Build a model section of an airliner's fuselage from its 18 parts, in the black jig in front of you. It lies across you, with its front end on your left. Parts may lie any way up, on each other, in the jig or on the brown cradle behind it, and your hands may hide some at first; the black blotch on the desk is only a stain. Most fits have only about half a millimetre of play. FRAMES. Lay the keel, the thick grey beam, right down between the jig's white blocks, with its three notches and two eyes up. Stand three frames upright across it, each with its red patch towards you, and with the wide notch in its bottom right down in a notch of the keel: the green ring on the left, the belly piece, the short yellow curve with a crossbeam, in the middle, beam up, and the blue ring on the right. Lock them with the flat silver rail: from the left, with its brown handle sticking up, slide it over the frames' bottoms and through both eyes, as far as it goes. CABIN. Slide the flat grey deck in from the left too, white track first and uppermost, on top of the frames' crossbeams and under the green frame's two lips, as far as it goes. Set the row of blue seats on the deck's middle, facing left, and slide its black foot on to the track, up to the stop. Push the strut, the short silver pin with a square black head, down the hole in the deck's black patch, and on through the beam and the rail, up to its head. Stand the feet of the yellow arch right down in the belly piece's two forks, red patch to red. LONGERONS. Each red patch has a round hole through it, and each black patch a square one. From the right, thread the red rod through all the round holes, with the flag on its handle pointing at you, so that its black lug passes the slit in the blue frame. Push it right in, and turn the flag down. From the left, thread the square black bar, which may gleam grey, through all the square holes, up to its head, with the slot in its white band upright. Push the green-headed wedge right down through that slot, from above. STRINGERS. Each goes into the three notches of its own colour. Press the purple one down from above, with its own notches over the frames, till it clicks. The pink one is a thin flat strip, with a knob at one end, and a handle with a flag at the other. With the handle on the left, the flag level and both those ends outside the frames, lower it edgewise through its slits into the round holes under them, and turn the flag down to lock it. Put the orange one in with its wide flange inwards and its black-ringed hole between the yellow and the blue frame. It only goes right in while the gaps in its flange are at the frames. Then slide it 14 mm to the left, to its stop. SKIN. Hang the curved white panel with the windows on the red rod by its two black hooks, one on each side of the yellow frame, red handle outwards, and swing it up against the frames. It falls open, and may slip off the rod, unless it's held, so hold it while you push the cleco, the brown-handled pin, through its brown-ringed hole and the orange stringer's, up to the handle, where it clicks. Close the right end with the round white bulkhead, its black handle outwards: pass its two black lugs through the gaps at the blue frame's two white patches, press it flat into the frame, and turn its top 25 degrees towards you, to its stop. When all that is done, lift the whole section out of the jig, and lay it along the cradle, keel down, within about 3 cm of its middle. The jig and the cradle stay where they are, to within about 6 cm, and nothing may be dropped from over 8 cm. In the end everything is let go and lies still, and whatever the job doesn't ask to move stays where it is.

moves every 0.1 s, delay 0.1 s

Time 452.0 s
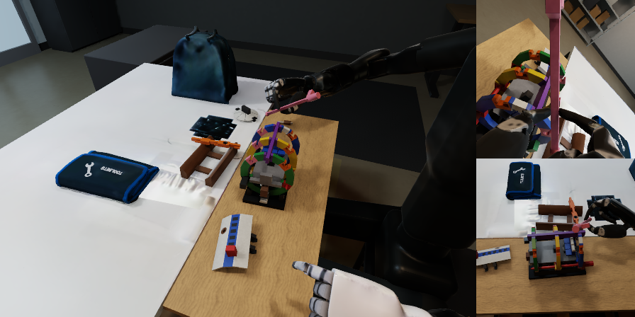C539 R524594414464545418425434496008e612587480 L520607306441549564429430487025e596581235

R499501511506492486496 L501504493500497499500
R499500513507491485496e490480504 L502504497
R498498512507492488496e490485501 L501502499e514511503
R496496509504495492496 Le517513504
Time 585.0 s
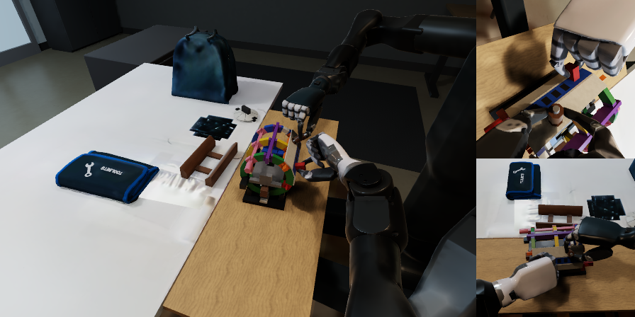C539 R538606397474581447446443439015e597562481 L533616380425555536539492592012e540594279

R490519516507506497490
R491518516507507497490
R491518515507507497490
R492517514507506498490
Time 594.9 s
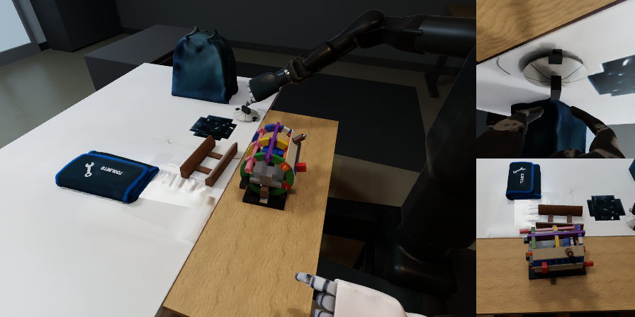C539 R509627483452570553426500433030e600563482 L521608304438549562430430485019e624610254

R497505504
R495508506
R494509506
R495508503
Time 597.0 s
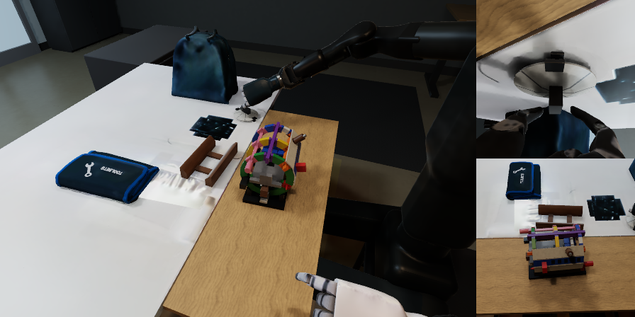C539 R504634489452570553426500433030e595570477 L521608304439549562430430486020e624610254

R497505503
R497506503
R499505501
R500503500
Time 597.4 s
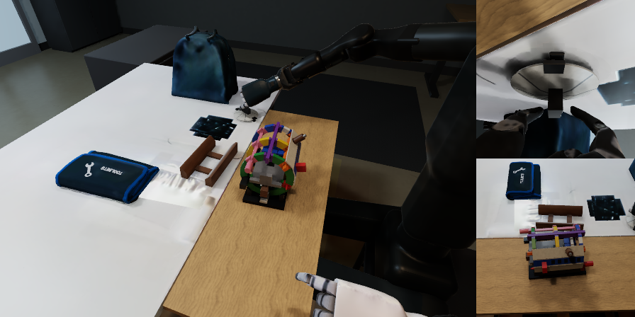C539 R503636490452570553426500433030e593571476 L521608304439549562430430486020e624610254

hold
hold
hold
R500500500500500500472
R500500500500500500472
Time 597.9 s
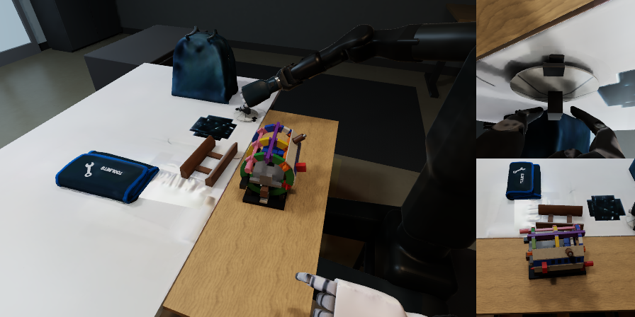C539 R503636490452570553426500433013e593571475 L521608304439549562430430486020e624610254

R500500500500500500492
R500500500500500500492
R500500500500500500492
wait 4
R500486501
R500472501
R502466494495502501491
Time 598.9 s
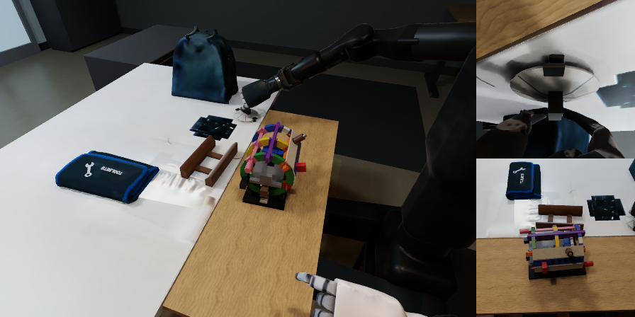C539 R503635488453571552427501432013e594569477 L521608304439549562430430486020e624610254

R504461493490504502491
R508472485485505501491
R511481481483506501491
R513489478481506501491
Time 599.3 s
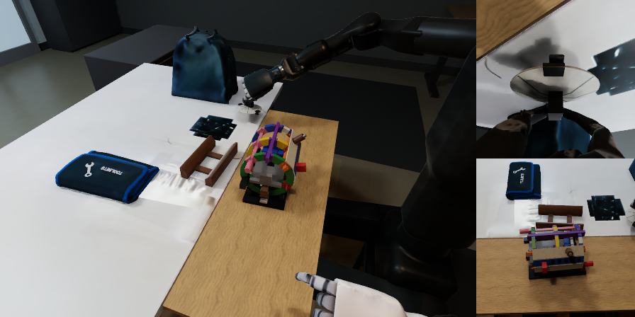C539 R506625482456580541422489438013e599564481 L521608304439549562430430486020e624610254

R513491479481506501491
R516494481481506499491
R515494480481506499491
R514493480481507500491
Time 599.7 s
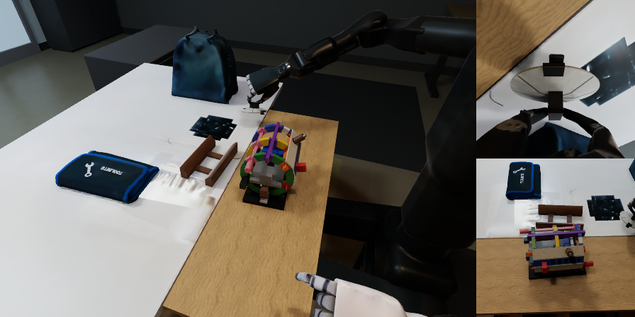C539 R510623473458588523418475448013e604564484 L521608304439549562430430486020e624610254

R515494479481507500491
R516496479481506499491
R516496479481506499491
R515496479481507500491
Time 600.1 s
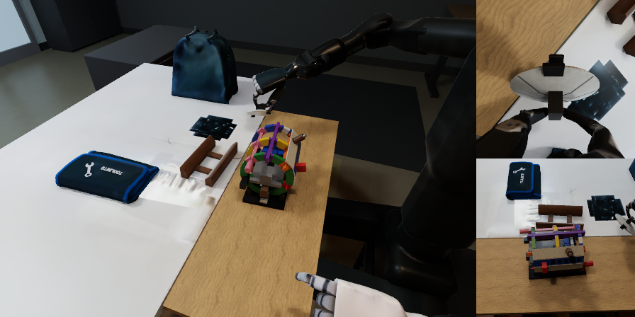C539 R516620462460592499414463466013e610566487 L521608304439549562430430486020e624610254

R516495478481506500491e519515504
R516496478480506499491
R516497478480506499491
R516498478481506499491
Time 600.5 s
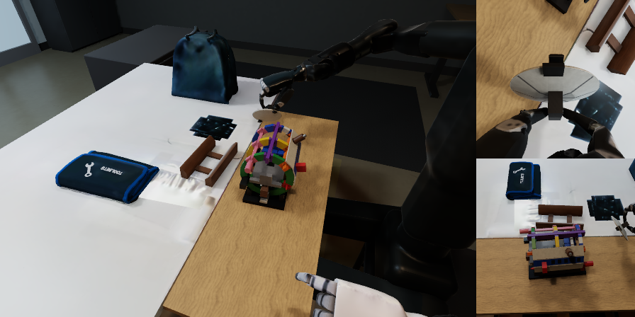C539 R521618454460590480411457482013e615570488 L521608304439549562430430486020e624610254

R516496477481506499491
R516496477480506500491
R516496477480506500491
R516498478481506499491
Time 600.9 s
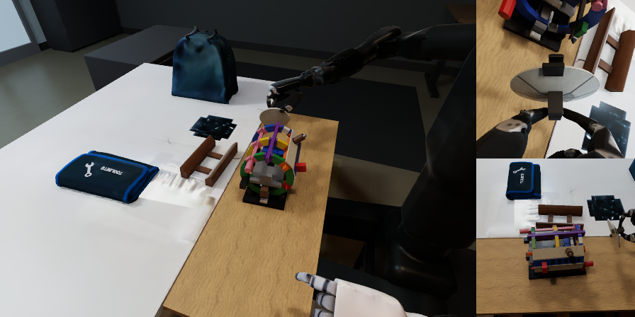C539 R526616445459582460410456502013e621576488 L521608304439549562430430486020e624610254

R514498479483505499491
R510498485488504499491
R509498488491503500491
R507497488491503500491
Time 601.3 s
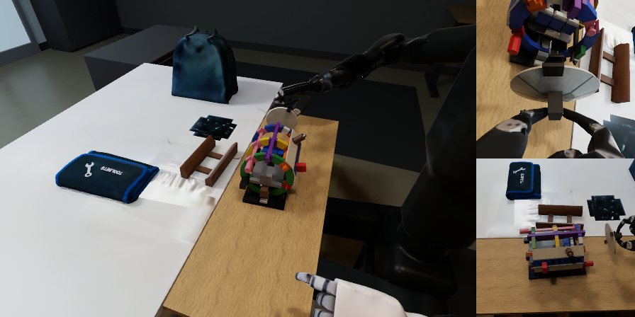C539 R531615439456573448410459517013e625580487 L521608304439549562430430486020e624610254

R506498489491502500491
R505498491493502500491
R502500493495501500491e498499500
R500501492497501500491e495497500
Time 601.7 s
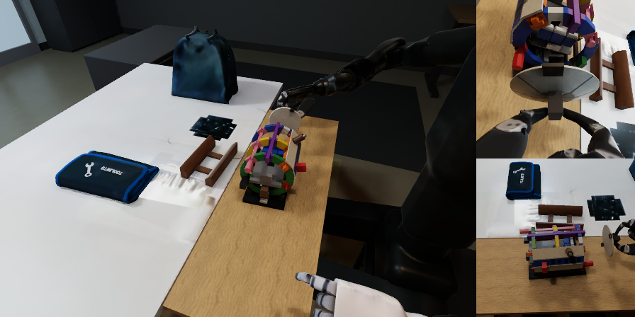C539 R533615435454567442411461525013e627583487 L521608304439549562430430486020e624610254

R499503492498500500491
R497499493498500501491
R498499495
R499499498
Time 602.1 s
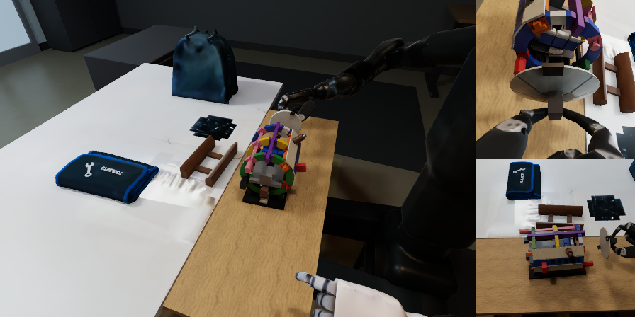C539 R533617433455566440411462525013e626584486 L521608304439549562430430486020e624610254

hold
R499498500e497496501
R499498500e497495501
R499497500
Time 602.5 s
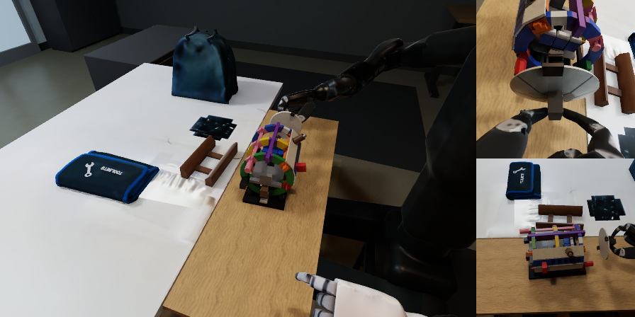C539 R533618432455566440411463526013e625584486 L521608304439549562430430486020e624610254

R498495500
R499497500
hold
hold
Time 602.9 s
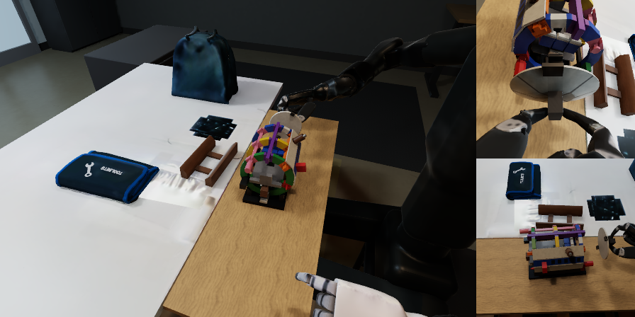C539 R532617432455566440411462526013e625583486 L521608304439549562430430486020e624610254

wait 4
R499502499
R497505497
R497506497
R497506496499500501492
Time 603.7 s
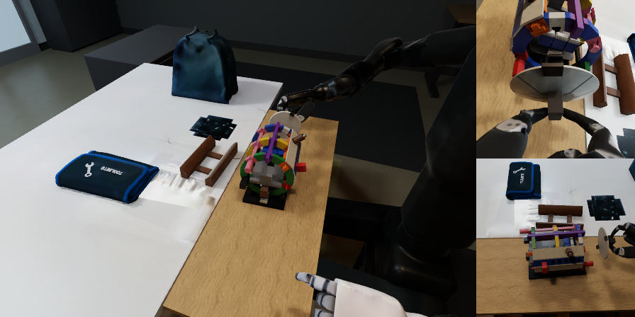C539 R532618432455566440411462526013e624584486 L521608304439549562430430486020e624610254

R496506495
R497507496e491497499
R498507496e491495500
R496506496
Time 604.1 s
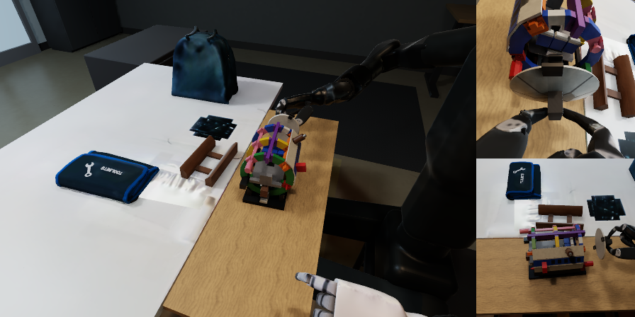C539 R531620430454565439411462526013e622584485 L521608304439549562430430486020e624610254

R495502498
R496503496
R496505495500501501492
R496505496
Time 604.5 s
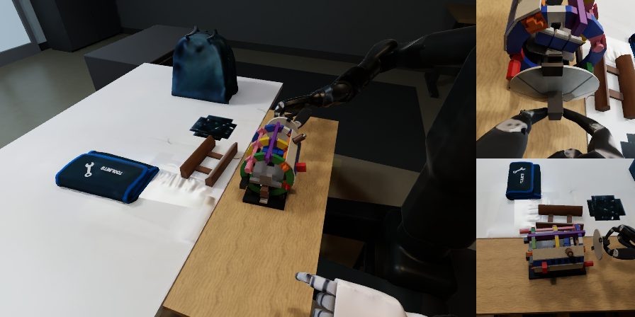C539 R529621430453564439412461527013e620584484 L521608304439549562430430486020e624610254

R497507496e491498498
R497508497e491496499
R497505496
R497500497
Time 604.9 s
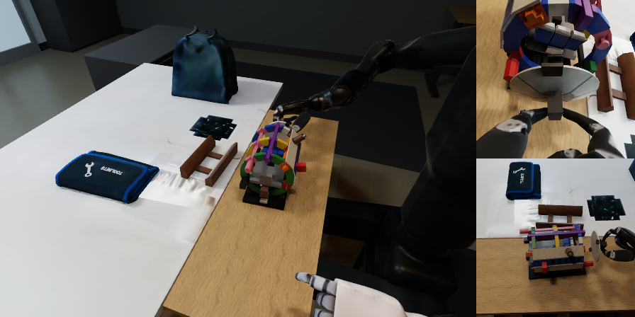C539 R528623428453565440412461527013e618585484 L521608304439549562430430486020e624610254

R498500498
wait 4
R499501499
R498501498
R498501497
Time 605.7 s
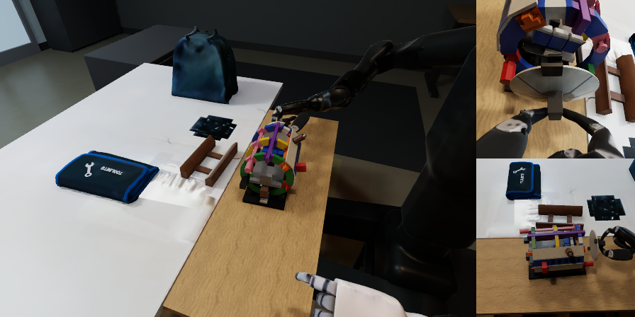C539 R528623428453564440412461527013e617585483 L521608304439549562430430486020e624610254

R498500496
R498500496
R498500495e492494500
R499501494e491493500
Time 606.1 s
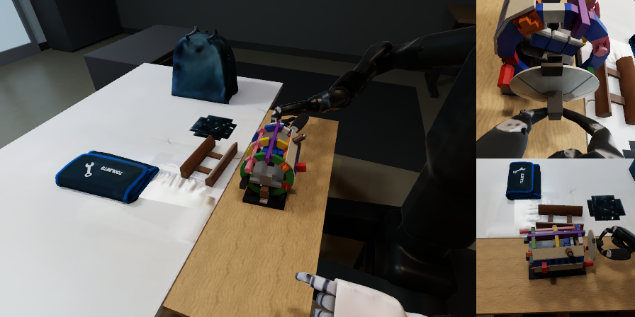C539 R527623427452564440412461527013e616585483 L521608304439549562430430486020e624610254

R498499494
R498498493
R498498493
R499500494
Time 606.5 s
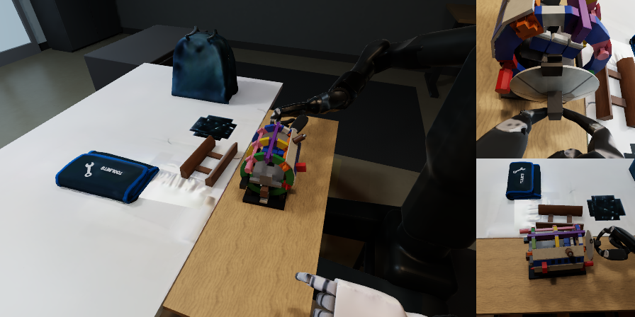C539 R526624425453564440412461527013e613583482 L521608304439549562430430486020e624610254

R499499494e492494499
R499500494e491492499
R499499493
R499497493
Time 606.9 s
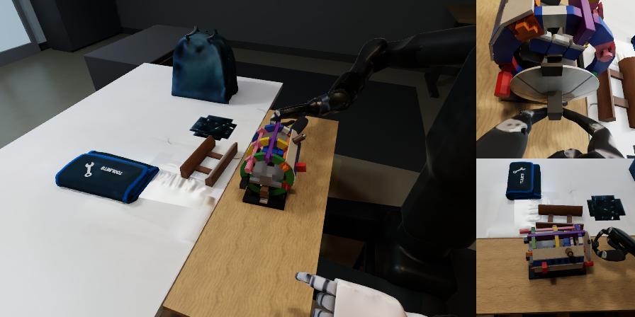C539 R526624423453565440412461527013e611583482 L521608304439549562430430486020e624610254

R499498493
R499499494
R499500494e490493498
R499500494e489491498
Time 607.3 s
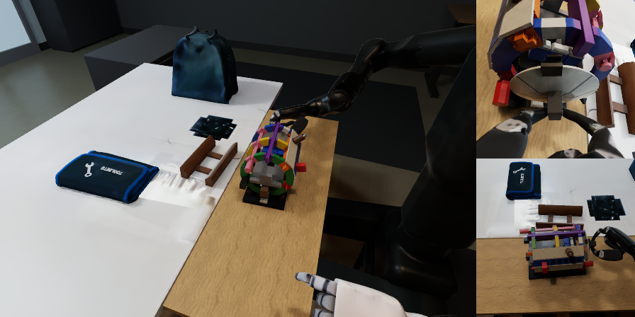C539 R525624421452564440412461528013e609582481 L521608304439549562430430486020e624610254

R498498493
R498497493
R499498493
R499499493e490493498
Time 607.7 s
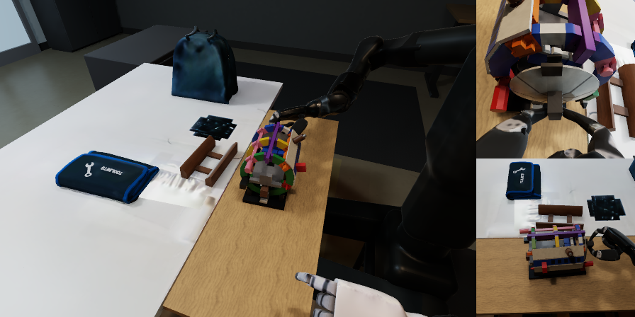C539 R525623419452564440412460527013e606580480 L521608304439549562430430486020e624610254

R499500494e489491497
R499498493
R498498492
R499500493
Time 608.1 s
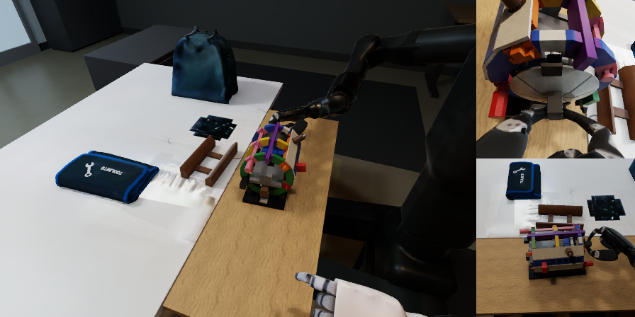C539 R524623418452564440412460528013e603579480 L521608304439549562430430486020e624610254

R500500500
R500500500500500500491
R501499500
hold
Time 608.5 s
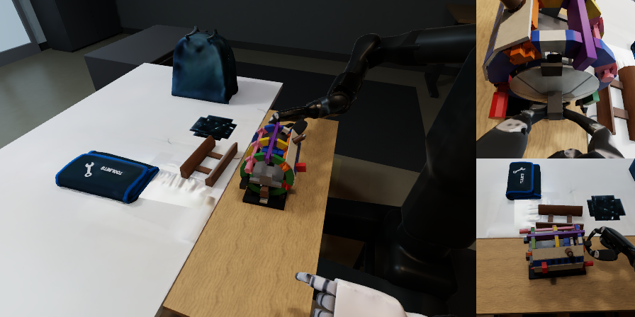C539 R524623418452564440412460528013e603579480 L521608304439549562430430486020e624610254

R502500502
R503501504
R503502504
R503501503e498492502
R502501503e497492501
R501500503
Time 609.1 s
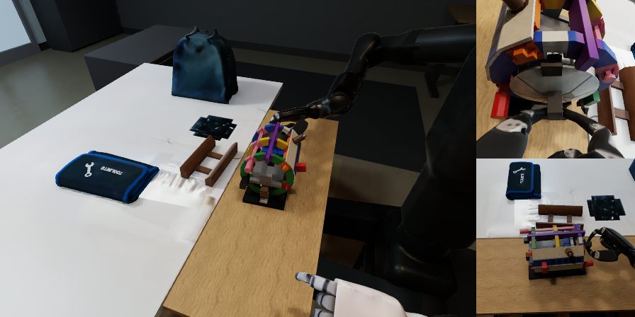C539 R525624418452564440412460528013e603578480 L521608304439549562430430486020e624610254

hold
hold
hold
hold
hold
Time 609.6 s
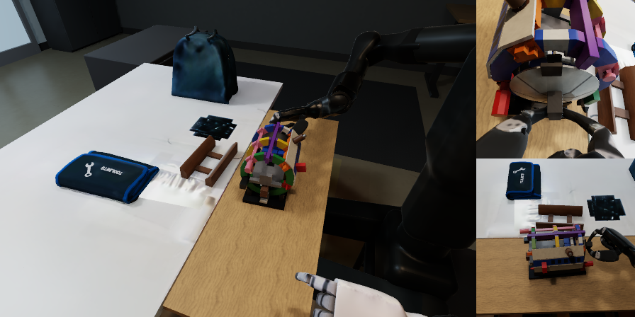C539 R525624419452564440412460527013e603577480 L521608304439549562430430486020e624610254

hold
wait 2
R501500499501500499492
R501500498502499499492
R501499498503499499492
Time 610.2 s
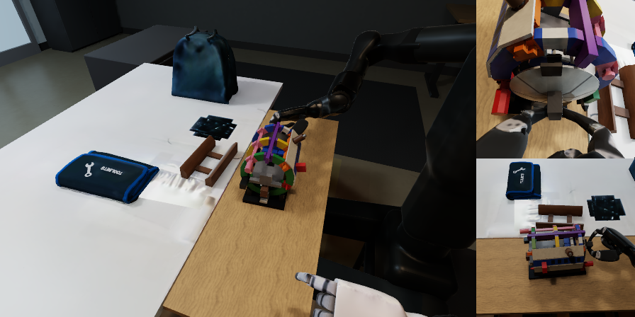C539 R525623419453565440412461527013e602576480 L521608304439549562430430486020e624610254

R500499500503499499492
R499498497e491490498
R498499496e490491497
R498498493
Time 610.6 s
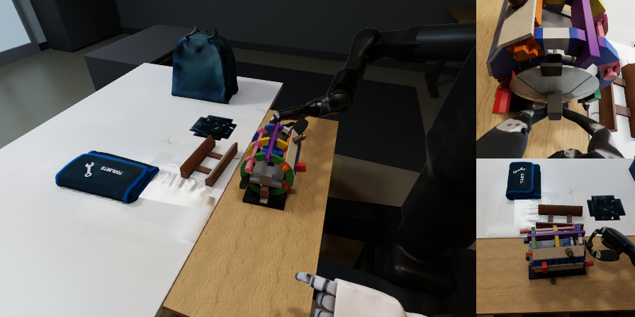C539 R525624419454567442411461526013e601574480 L521608304439549562430430486020e624610254

R498497493
R498499492
R499500493
R499500494
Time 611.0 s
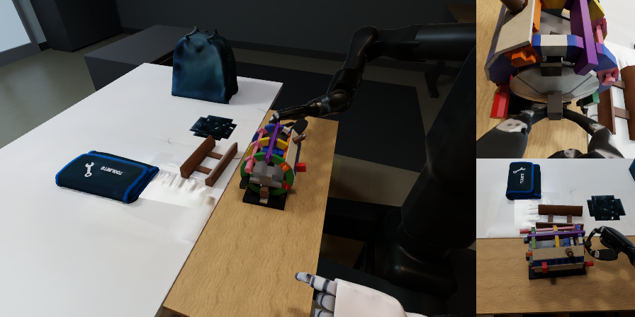C539 R524623418454567442412461525013e599573479 L521608304439549562430430486020e624610254

R499500494e492496496
R499500495e492496496
R499499495
R500499497
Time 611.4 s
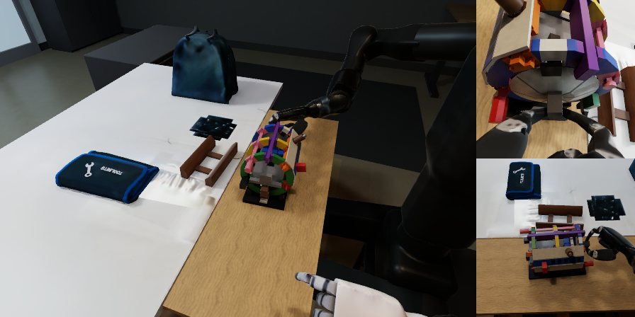C539 R524623417454567443412461525013e598572478 L521608304439549562430430486021e624610254

R500500497
R500500498
R500500498
hold
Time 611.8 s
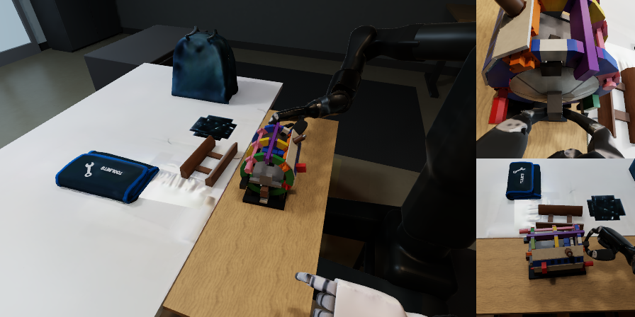C539 R524623416454567442412461525013e597572478 L521608304439549562430430486021e624610254

hold
R500501499
R501502498
R500501497
R499501497
R500502496
R500502495
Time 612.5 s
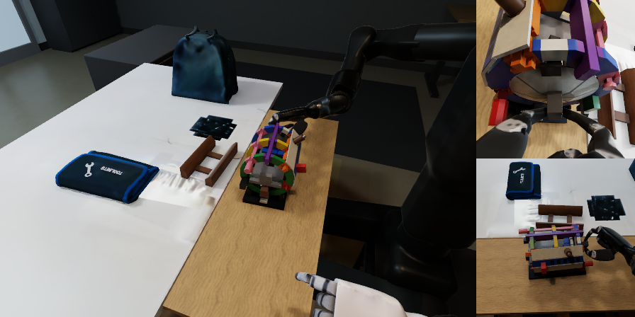C539 R524623416453567442412460526013e597572478 L521608304439549562430430486021e624610254

R500500500
hold
R500500501
hold
R500501501502500505492
R500502501503501510492
R500503500503501512492
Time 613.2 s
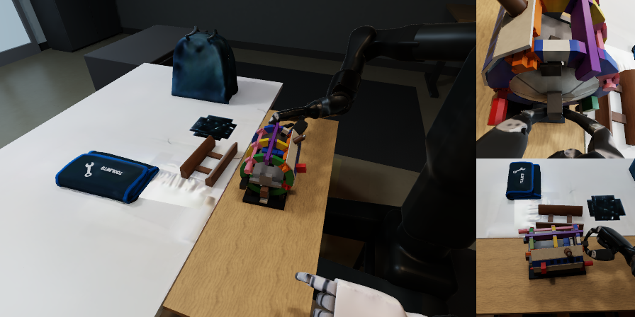C539 R524623416449565444415454524013e597574477 L521608304439549562430430486021e624610254

R500503500502500512492
R501503500503500511492
R500503500503500512492e514527497
R500503500503500512492e517530497
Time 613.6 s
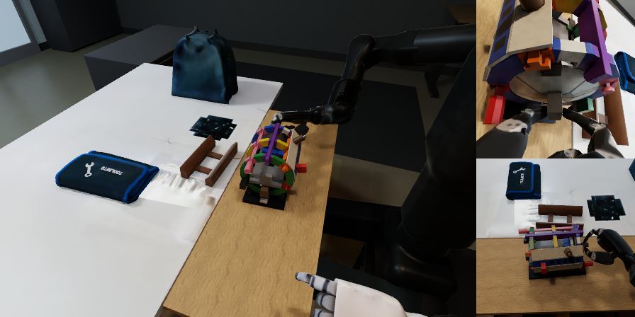C539 R523622416438558447424438520013e599580476 L521608304439549562430430486021e624610254

R500503502501502511492
R501503501502502511492
R500503500503501511492e513526493
R500503500503500512492e516528492
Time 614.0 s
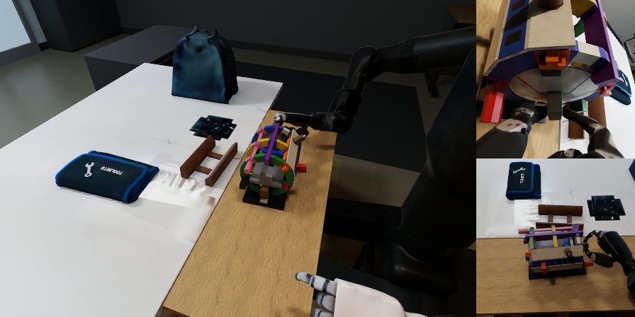C539 R523622416429549449436425517013e603589474 L521608304439549562430430486021e624610254

R500503502501501512492
R500500500500500500492
R500500500500500500491
R500497500
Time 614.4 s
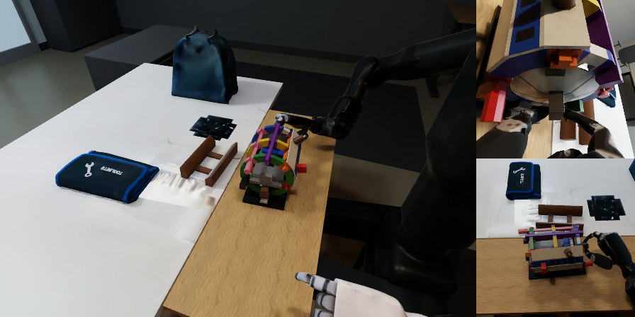C539 R523623416426545450441421517013e606594473 L521608304439549562430430486021e624610254

hold
hold
hold
R500500500500500501519
R500499500500500501519
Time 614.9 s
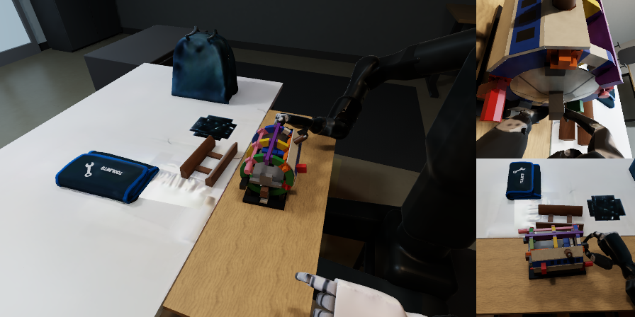C539 R524623416426543449442420516013e606594473 L521608304439549562430430486021e624610254

R500499500500500500513
hold
R500502501
R500502501
